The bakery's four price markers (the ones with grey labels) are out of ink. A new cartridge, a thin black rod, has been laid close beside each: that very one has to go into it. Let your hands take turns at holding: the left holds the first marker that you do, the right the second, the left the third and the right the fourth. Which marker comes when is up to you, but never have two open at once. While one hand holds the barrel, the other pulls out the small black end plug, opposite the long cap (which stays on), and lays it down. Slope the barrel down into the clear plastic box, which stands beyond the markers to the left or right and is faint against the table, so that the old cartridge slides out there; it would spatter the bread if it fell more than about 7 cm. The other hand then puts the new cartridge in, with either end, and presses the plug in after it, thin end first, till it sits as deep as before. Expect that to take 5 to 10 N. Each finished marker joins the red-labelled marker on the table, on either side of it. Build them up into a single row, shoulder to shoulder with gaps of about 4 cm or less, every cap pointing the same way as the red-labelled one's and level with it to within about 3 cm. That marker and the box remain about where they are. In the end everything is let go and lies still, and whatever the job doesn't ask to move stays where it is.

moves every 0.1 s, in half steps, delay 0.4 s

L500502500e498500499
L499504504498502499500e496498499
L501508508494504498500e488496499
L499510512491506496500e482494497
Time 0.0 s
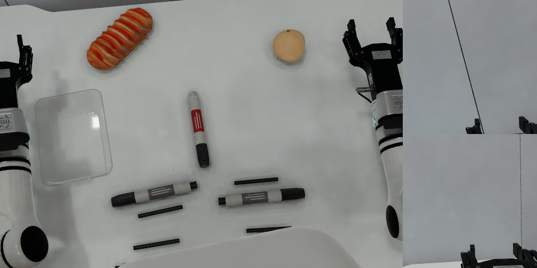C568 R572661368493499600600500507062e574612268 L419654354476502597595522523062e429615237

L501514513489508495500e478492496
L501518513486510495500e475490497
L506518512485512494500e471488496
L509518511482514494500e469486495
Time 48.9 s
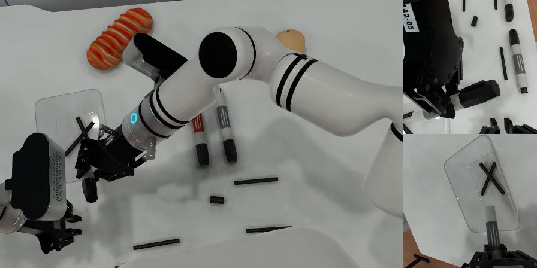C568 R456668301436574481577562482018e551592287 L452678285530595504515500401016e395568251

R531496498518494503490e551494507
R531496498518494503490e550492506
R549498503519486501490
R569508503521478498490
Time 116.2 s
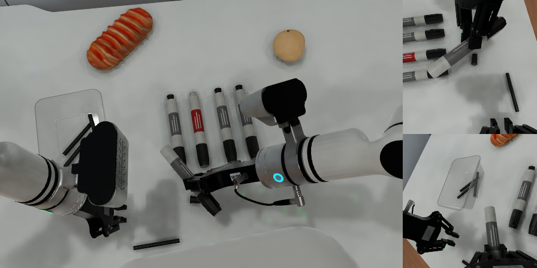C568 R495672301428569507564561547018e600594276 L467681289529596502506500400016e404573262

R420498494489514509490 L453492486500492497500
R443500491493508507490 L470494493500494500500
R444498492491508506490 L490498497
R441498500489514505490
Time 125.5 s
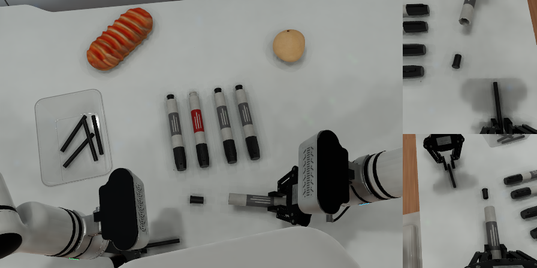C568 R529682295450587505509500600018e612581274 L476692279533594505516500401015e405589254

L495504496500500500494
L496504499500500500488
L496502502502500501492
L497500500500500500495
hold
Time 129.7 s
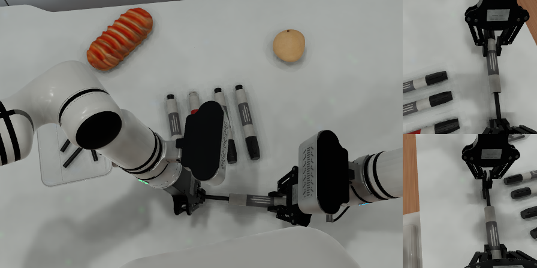C568 R529682295450587505509500600018e612581274 L502682297533594497491500400006e430584276

L497500500500500500506
hold
hold
hold
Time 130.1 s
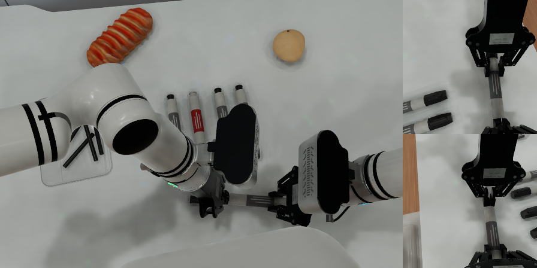C568 R530682295450587505509500600018e612581274 L510682296533594498491501400011e436585278

L473500503499500502508
L452498505500500503508
L448498507499500504505
L467500501
L474502501499500504500
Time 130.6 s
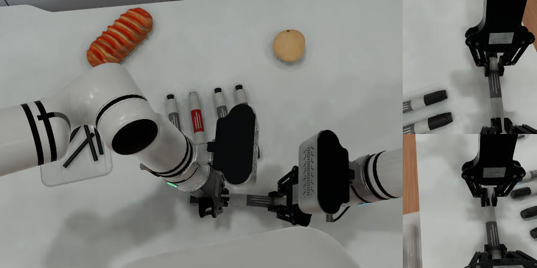C568 R530682295450587505509500600018e612581274 L509682296533594497490501400016e435585278

L473504503
L474504501499500504500
L478504499
L484502501500500503500
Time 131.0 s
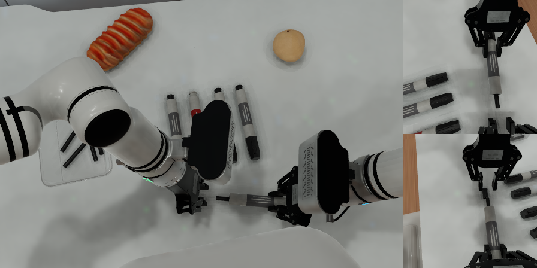C568 R530682295450587505509500600018e612581274 L501682298531595497490500400022e431583277

L484504501501500506500
L483504500
L484502501
L487502501
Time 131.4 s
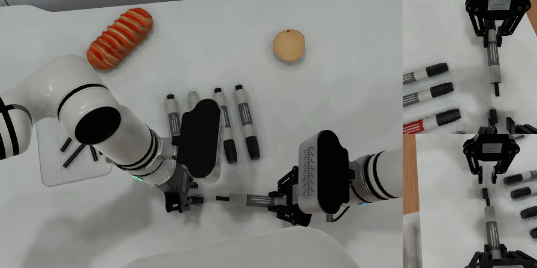C568 R530682295450587505509500600018e612581274 L496682298529596497490500400022e429583276

L494502498
hold
hold
hold
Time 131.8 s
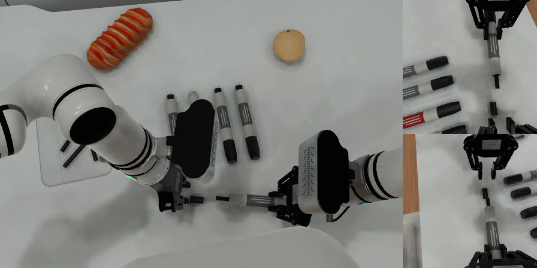C568 R530682295450587505509500600018e612581274 L494682299526596498490500400022e428582276

L511526498499498502500
L524552498
L518538498
L503522502
L499522504
L500518500500498500491
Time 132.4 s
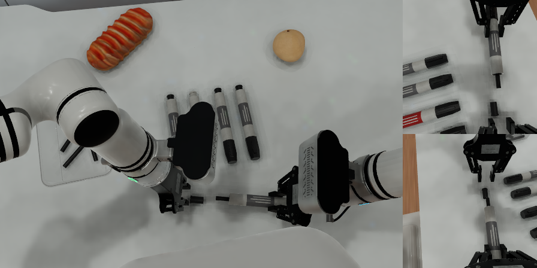C568 R530682295450587505509500600018e612581274 L495686298526597497491500400022e429584276

L499508502502498501491
L499504502502500501482
L501502498500500500486
L502500501500500500489
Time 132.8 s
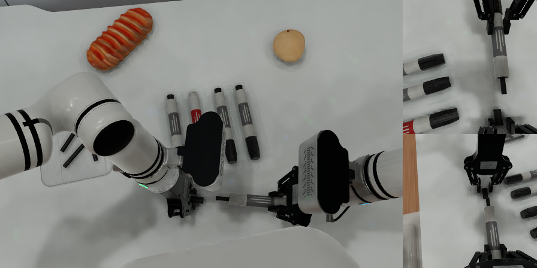C568 R530682295450587505509500600018e612581274 L496691298526597497491500400021e433587275

L502500501500500500489
L500500500500500500489
L500482500
L500468500
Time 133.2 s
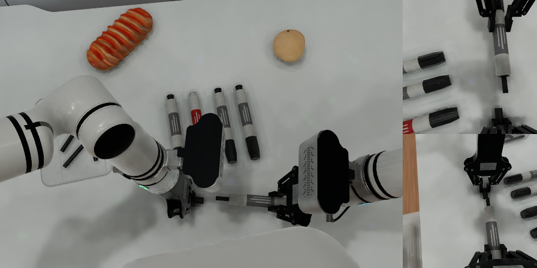C568 R530682295450587505509500600018e612581274 L496692298526597498492500400012e433588275

L500466503
L502476501
L504480501500502497490
L508484499
L508486499501502496490
L508486499
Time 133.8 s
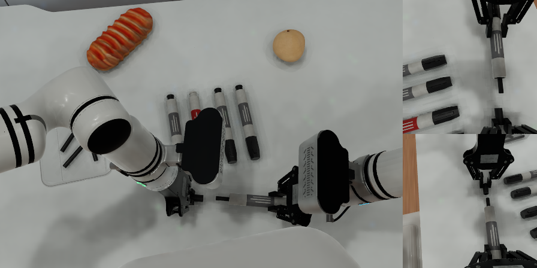C568 R530682295450587505509500600018e612581274 L496687298525597498492500400012e431585276

L507486500499500494490
L508486499
L504490501
L503496500
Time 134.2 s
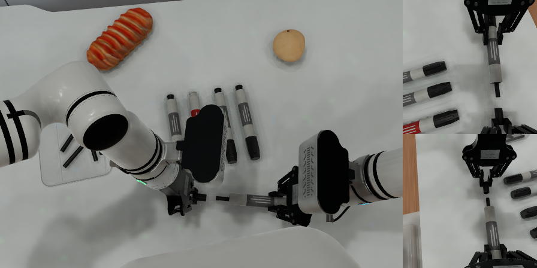C568 R530682295450587505509500600018e612581274 L497684298527596498490500400012e430584276

hold
hold
hold
L516500499
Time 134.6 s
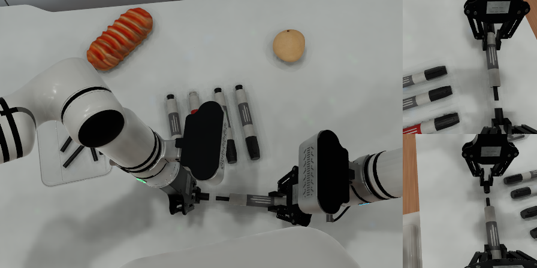C568 R530682295450587505509500600018e612581274 L498682297530595497490500400012e430583276

L528504498
L535504496
L533502499
L528500498
L523500499
L520500500
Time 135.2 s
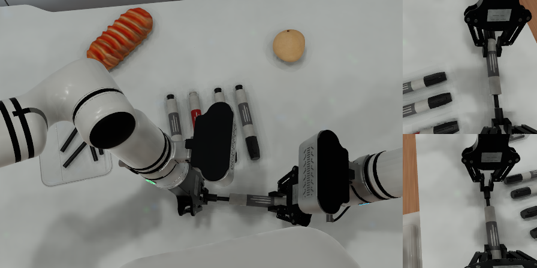C568 R530682295450587505509500600018e612581274 L502682297530595497491500400012e432584277

L521500498
L521498498
L521498498
L525496496
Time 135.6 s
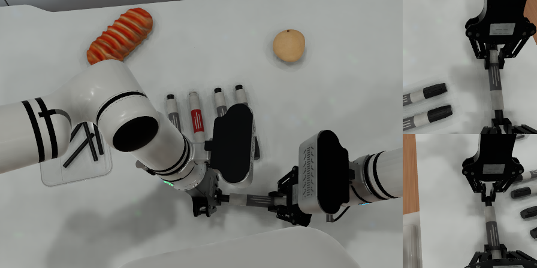C568 R530682295450587505509500600018e612581274 L507683297529596497491500400012e437584278

R496498499 L530496497
R496498499 L527496497
R496498499 L524494498
R493496500 L521494498
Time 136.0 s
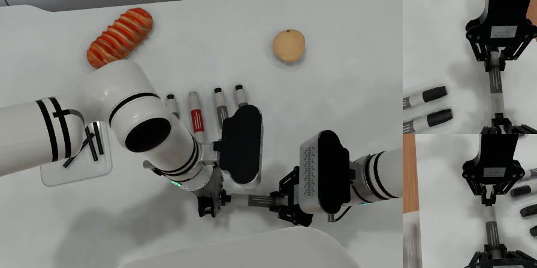C568 R530682295451587505509500600018e612581274 L509683297528596497491500400012e440584279

R493496500 L518494498
R493496500 L518492498
R493496500 L520492497
R493496500 L520494497
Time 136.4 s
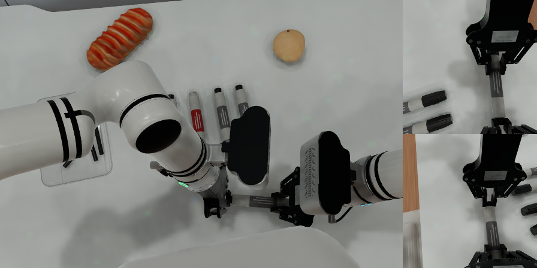C568 R531683295451587505509500600018e613581274 L511683296527596497490500400012e442585279

R493496500 L518494498
R493496500 L518492498
R493496500 L520492497
R493496500 L506494499
R493496500 L494494501
R493498500 L496494499500498497509
L496496499
L500498500500500497514
hold
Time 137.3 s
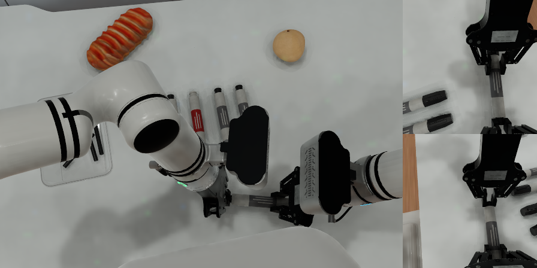C568 R530682295451587505509500600018e612581274 L510683297528596497490500400012e441584279

L500500500500500500496
L500500500500500500492
L500500500500500500495
hold
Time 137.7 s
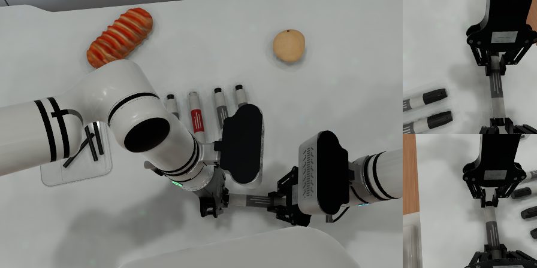C568 R529682295450586505509500600018e612581274 L510682296529596497491500400021e439584279

hold
hold
L500500500500500500510
L500500500500500500510
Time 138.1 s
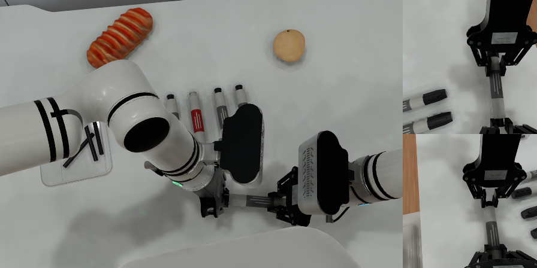C568 R529682295450587505509500600018e612581274 L510682296530595497491500400016e439584279

L500500500500500500506
hold
hold
hold
L472490502500500500507
